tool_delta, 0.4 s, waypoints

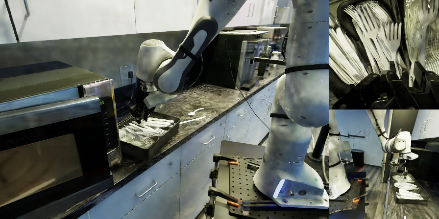R -103 397 767, -18 96 20, -74 0 -67, 32. Camera 513, 0 41 91, 100 1 0

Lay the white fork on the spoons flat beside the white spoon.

R499541524497500488499
